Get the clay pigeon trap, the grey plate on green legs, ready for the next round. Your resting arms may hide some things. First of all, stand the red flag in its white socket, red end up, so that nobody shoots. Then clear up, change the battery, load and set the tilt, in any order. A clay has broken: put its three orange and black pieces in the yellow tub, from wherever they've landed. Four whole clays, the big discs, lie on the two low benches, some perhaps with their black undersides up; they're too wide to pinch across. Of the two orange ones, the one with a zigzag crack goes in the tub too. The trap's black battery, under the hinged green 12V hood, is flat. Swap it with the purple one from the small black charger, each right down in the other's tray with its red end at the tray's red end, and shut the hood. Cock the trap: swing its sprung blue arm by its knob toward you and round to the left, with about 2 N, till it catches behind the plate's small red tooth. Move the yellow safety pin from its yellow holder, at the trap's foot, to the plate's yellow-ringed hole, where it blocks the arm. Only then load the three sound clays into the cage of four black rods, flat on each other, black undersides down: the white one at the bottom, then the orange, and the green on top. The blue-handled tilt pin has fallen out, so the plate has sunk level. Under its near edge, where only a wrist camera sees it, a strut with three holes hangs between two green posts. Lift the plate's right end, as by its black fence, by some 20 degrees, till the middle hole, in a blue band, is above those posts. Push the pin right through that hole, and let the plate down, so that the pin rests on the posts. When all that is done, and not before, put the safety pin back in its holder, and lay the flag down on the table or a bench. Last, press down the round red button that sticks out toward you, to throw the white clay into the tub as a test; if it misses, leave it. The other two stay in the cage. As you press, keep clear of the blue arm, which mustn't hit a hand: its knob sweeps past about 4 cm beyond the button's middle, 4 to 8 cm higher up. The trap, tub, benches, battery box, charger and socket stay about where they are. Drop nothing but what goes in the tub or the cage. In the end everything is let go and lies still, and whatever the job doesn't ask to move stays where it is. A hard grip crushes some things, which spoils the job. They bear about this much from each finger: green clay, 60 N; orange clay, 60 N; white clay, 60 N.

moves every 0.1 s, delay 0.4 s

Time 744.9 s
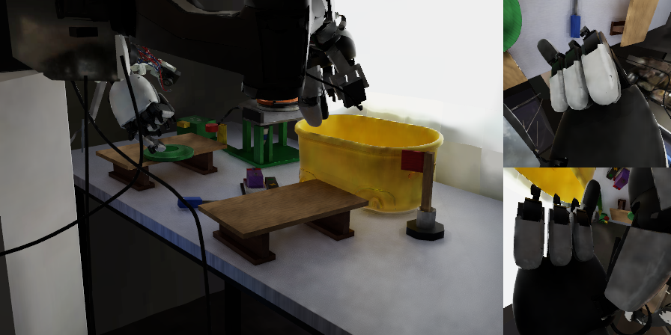C518 R524557499468594513462501407039 L448581552500591541538538416038

L525505506507489506500
L523512507504487513500
L526513508505491515500
L521509501504496511500
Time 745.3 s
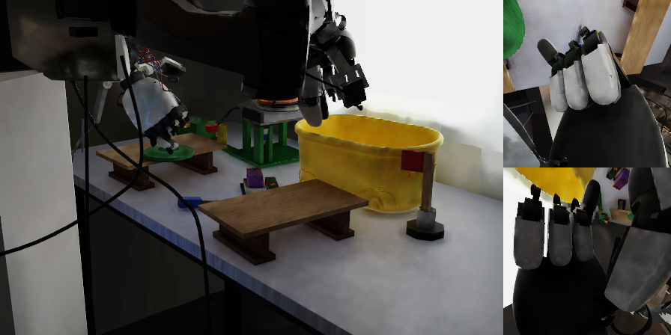C518 R524557499468594513462501407039 L453580552494585553555547431038

L518508500505498511500
L514508503506498513500
L512506503504498510500
L509506499505498511500
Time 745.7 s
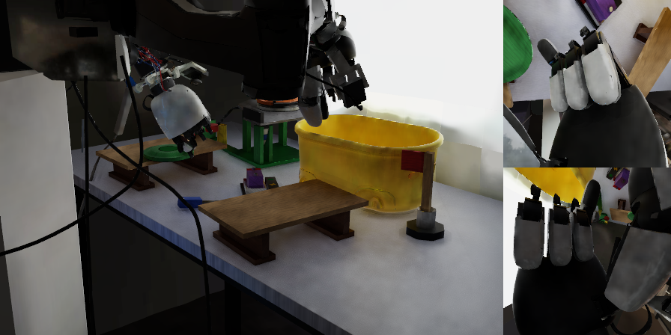C518 R524557499468594513462501407039 L461582558475578557557560444038

L506507499508498514500
L505508496510499516500
L504507492510499516500
L503505491507500510500
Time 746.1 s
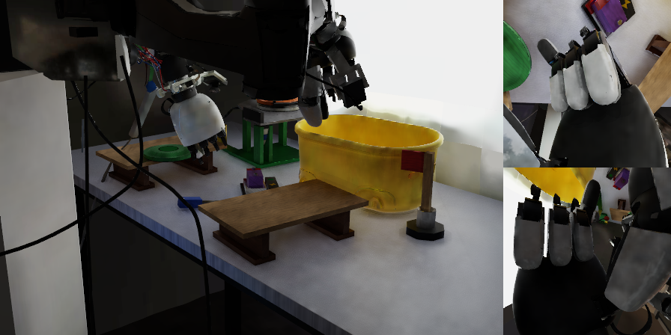C518 R524557499468594513462501407039 L465585560461569561550572451038

L503504491506501508500
L500504491507500509500
L498504492508499511500
L500503492504500507500
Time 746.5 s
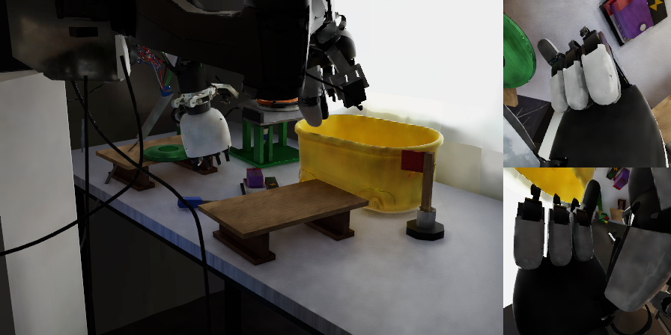C518 R524557499468594513462501407039 L466587559445550567535586464038

L502502495
L501501498
hold
hold
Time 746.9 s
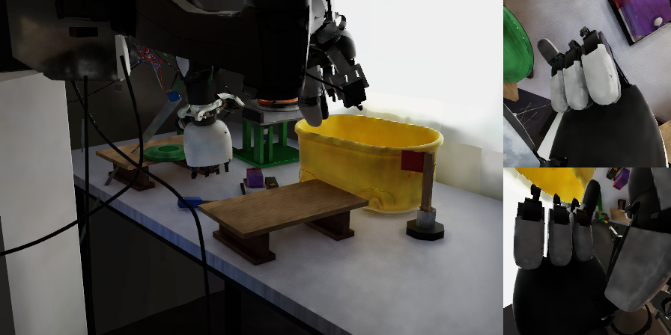C518 R524557499468594513462501407039 L465588557440539570526592471038

hold
L499505496503495502500
L497511491505491505500
L494513493505492506500
L491512497504495504500
L492507500503497503500
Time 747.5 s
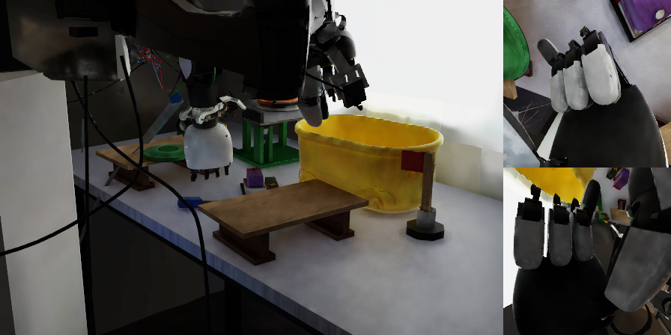C518 R524557499468594513462501407039 L465589556438537569525593472038

L493503504
L494501505
L494500506
L493500506
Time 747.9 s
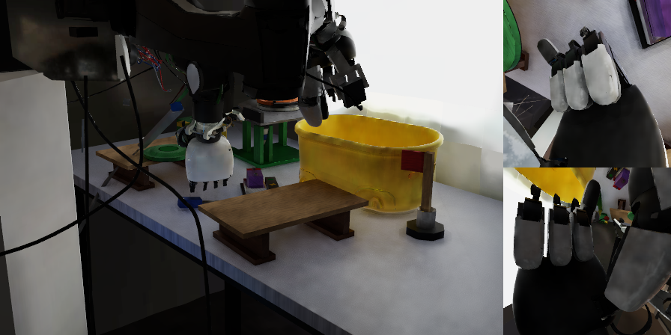C518 R524557499468594513462501407039 L462593555429529564522596480038

L493500506
L493500506
L495500506
L497500504
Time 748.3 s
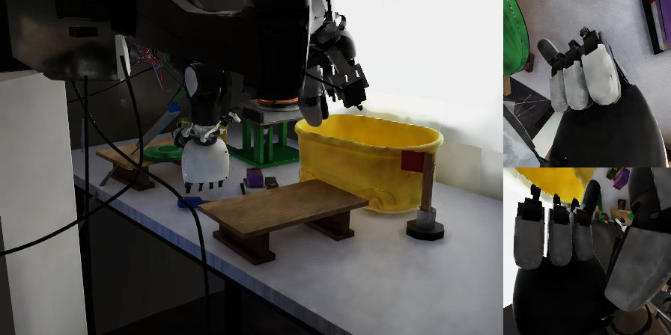C518 R524557499468594513462501407039 L459593557428528564521596482038

hold
hold
hold
hold
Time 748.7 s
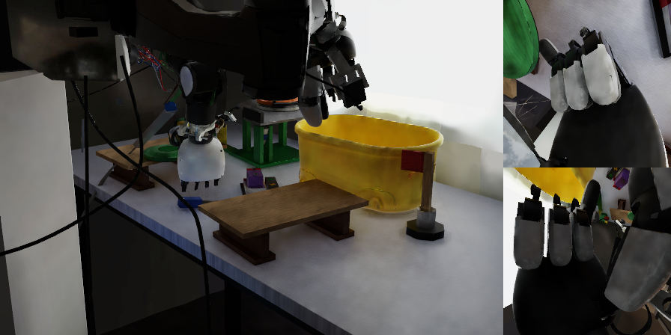C518 R524557499468594513462501407039 L457593559428528564521596482038

L500500500500500499460
L500500500500500500460
L500500500500500500473
L500500500500499500490
L500500499500500500490
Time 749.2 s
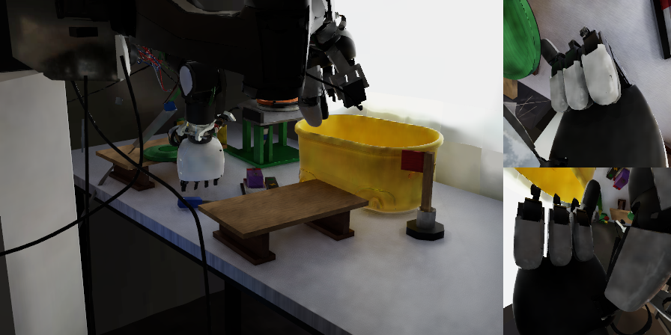C518 R524557499468594513462501407039 L457593559428528564521596482034

L500500500500500500490
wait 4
L501478502500501499490
L501456504
L504459519502506494490
L505474533504510491491
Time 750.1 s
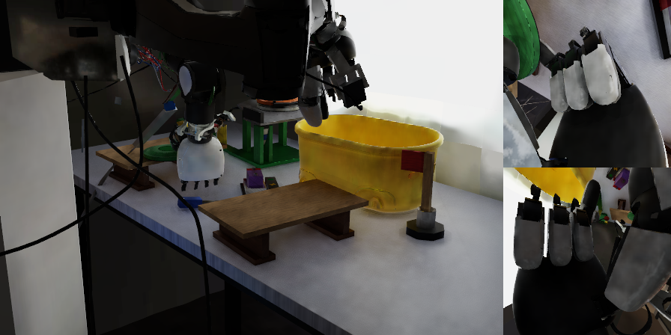C518 R524557499468594513462501407039 L457593559428528564521596482014

L501486533504508492492
L501491534504509491492
L504494536505513489492
L502493534506514488492
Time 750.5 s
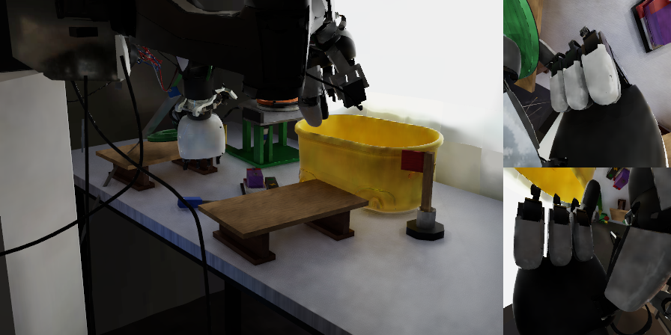C518 R524557499468594513462501407039 L459582562435531569524595480012

L499492531507513488492
L499491526507514489492
L499490524507515489492
L499487522507516490492
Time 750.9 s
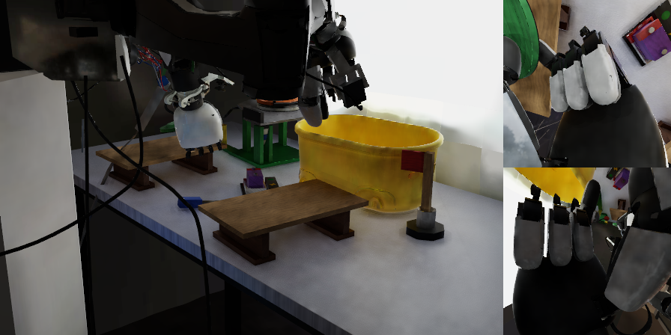C518 R524557499468594513462501407039 L462579573453535581533592479012

L499485523508516491492
L501482524508517491492
L502480525508518492492
L505476526508518493492
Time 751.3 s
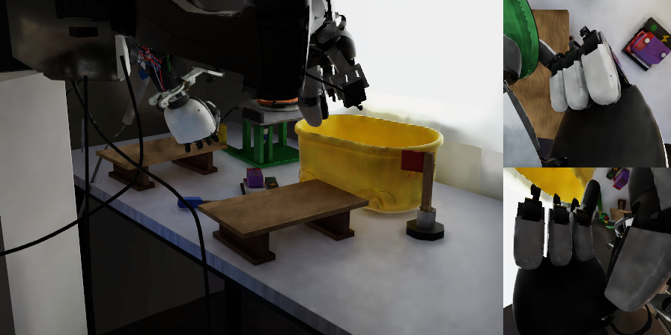C518 R524557499468594513462501407039 L464576582477534591542588478012

L507474527508518494492
L510472529508519496492
L512470530509520497492
L514469531508519497492
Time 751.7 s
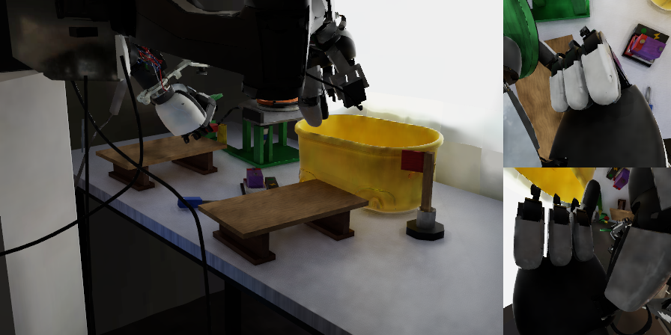C518 R524557499468594513462501407039 L466571588505528596547584473012

L517470530509519498492
L519474529509519500492
L521478527509519501492
L523482523510519503492
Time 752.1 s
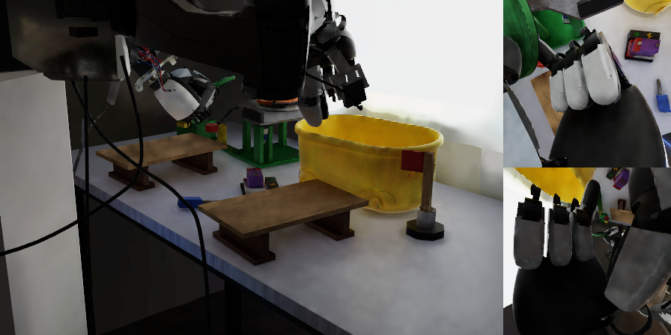C518 R524557499468594513462501407039 L471563595532520593543584467012

L525483520512520504492
L528485516512522506492
L528487516512519507492
L531488511511516508492
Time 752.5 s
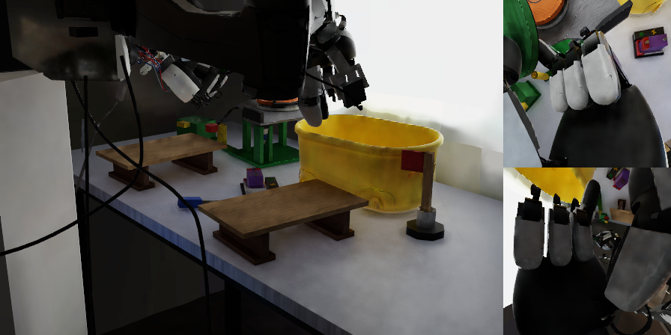C518 R524557499468594513462501407039 L478554604554512584535587465012

L534489505511515510492
L525492500507510506492
L524496497505507507492
L522500497505505509492
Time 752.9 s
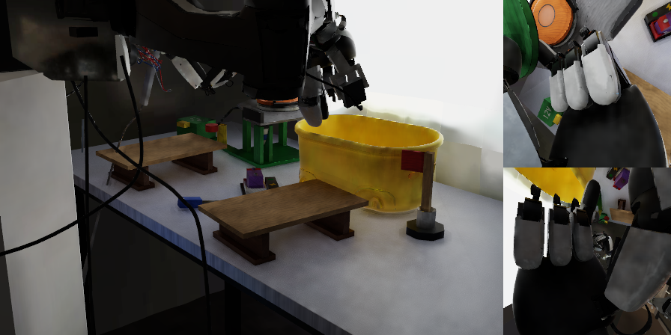C518 R524557499468594513462501407039 L487549611573507568518594471012

L524499497506506509492
L519498495504505506492
L514502495503504505492
L510506496502503506492
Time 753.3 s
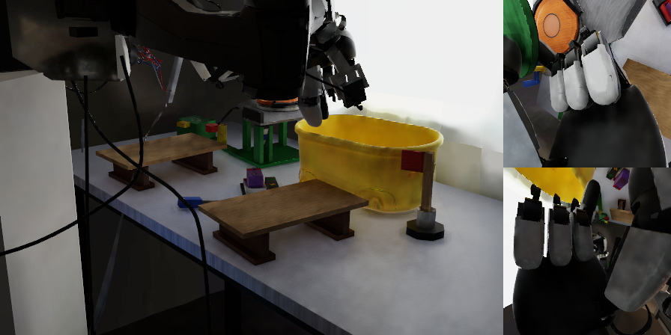C518 R524557499468594513462501407039 L495548612579510560504598479012

L507507498502502506492
L507506497502502505492
L507505497502502504492
L507505497503502504492
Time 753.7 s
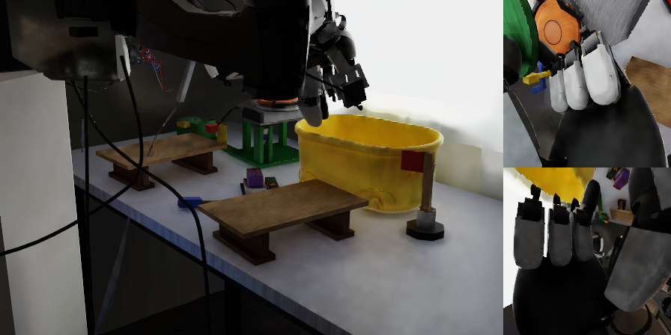C518 R524557499468594513462501407039 L500549611581515557493598484012

L506505498502501504492
L505502498501501503492
L503500499
L502499499
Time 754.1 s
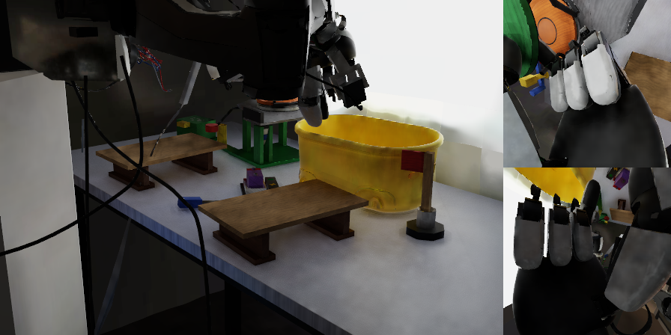C518 R524557499468594513462501407039 L502551610581519555486598486012

L502499500
L502499500
L502499500
hold
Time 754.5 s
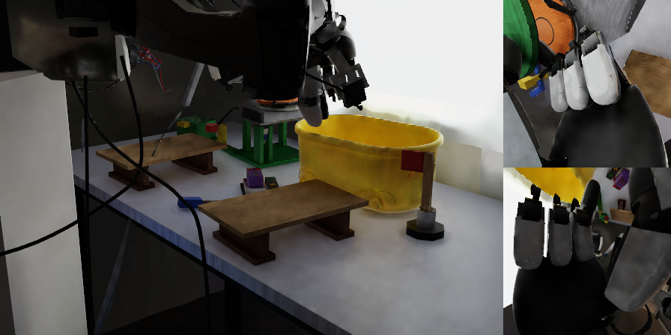C518 R524557499468594513462501407039 L503553610581522555482598487012

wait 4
L500493501500495502492
L500486501499491505492
L502488498499495503492
L503495495
L501500497
hold
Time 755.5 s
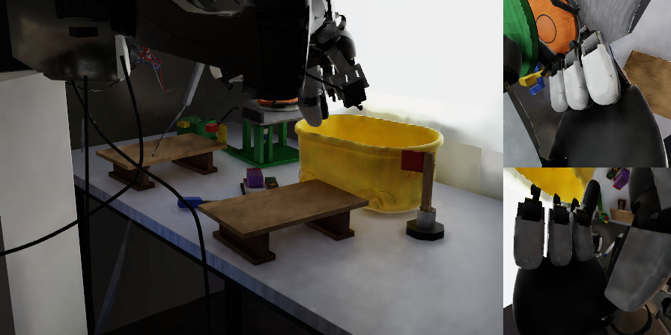C518 R524557499468594513462501407039 L502551611577523560481597486011

L499506500
L499512500
L499515500
L499516500
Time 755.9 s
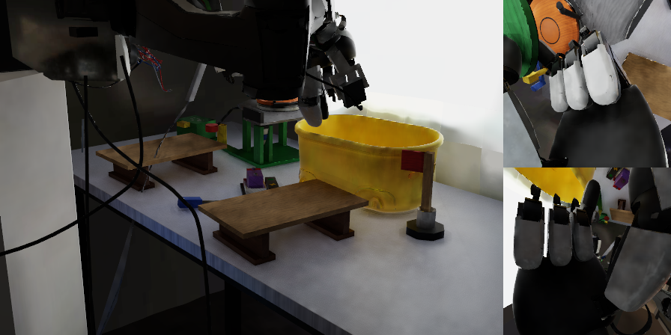C518 R524557499468594513462501407039 L504549610575525561480597485011

L499516500
L499515500
L499511500
L499509500
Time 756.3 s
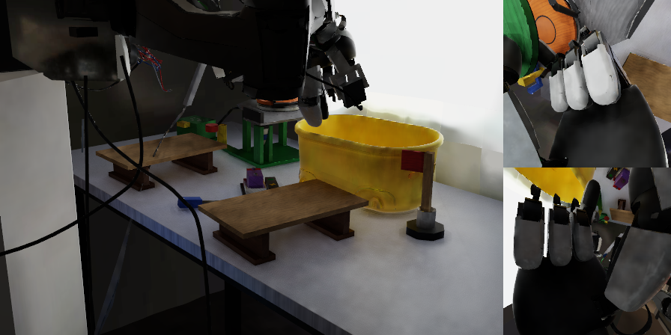C518 R524557499468594513462501407039 L504553610575525561480597485011

L499508500
L499509500
L499509500
L500508500
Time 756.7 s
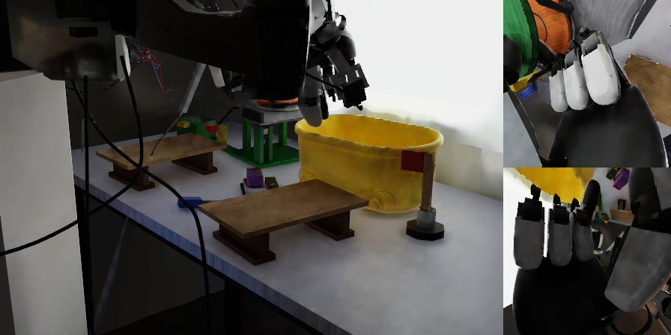C518 R524557499468594513462501407039 L504557610575525561480597486011

L499508500
L500505500
L500502500
hold
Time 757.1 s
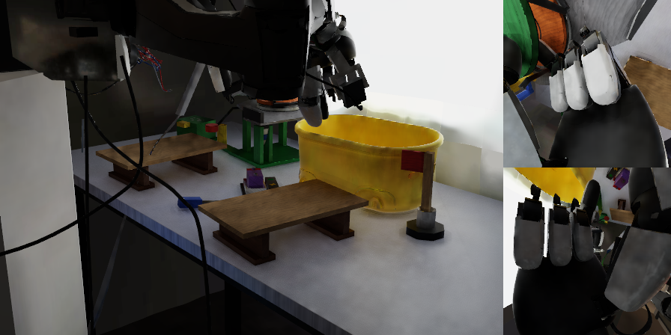C518 R524557499468594513462501407039 L503561610575525561480597485011

hold
L500500500500500500522
L500500500500500500522
L500500500500500500517
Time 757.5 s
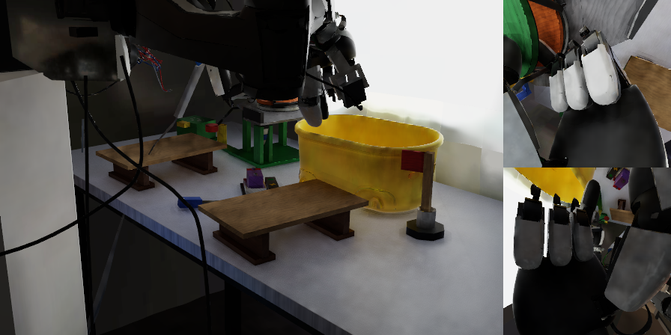C518 R524557499468594513462501407039 L503562610575525561480597485011

L500500500500500501511
L490498494500500501508
L480496488500500500506
L471496485499499500505
L466497488
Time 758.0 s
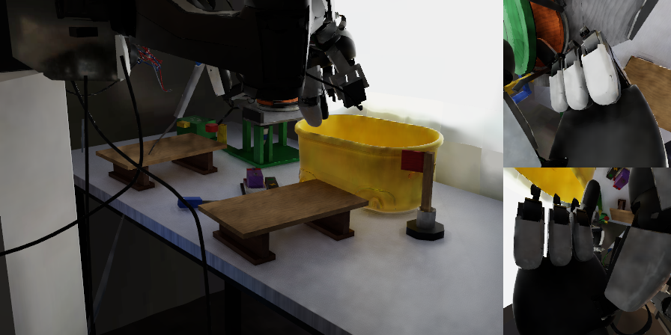C518 R524557499468594513462501407039 L503562610575525561480597485021

L465503502495494499500
L464510515491489498500
L469512521491488498500
L469512525491487498500
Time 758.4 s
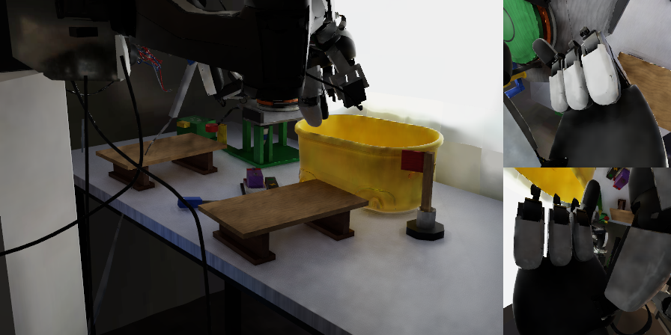C518 R524557499468594513462501407039 L497561605575525561480597485024

L470512526490486498500
L475510522492489499500
L475509525492487499500
L474510526490485498500
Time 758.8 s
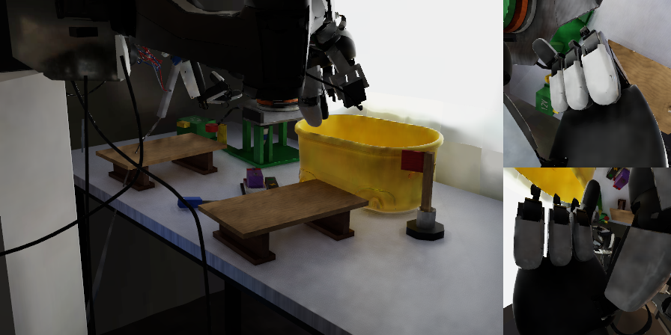C518 R524557499468594513462501407039 L487564608569530566485595472024

L479508520493488499500
L477508522494486500500
L476509523491484500500
L472512526489481500500
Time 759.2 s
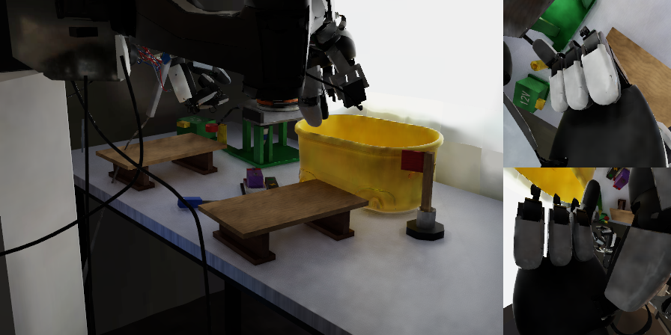C518 R524557499468594513462501407039 L478568615560537571493591458024

L473512528490480500500
L474513526491479500500
L475514523491480500500
L474515521490480500500
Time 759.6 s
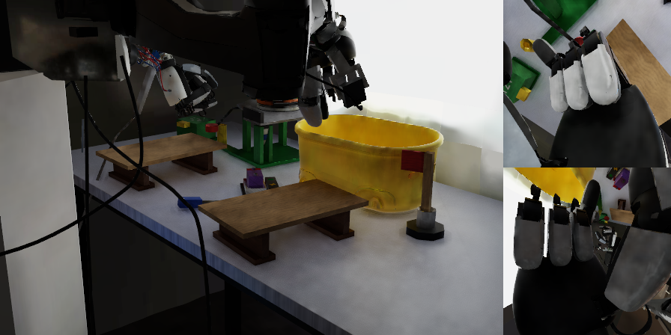C518 R524557499468594513462501407039 L470572623547545576503585448024

L473515521490480500500
L472515520490480499500
L472515518491480499500
L472515516491481498500
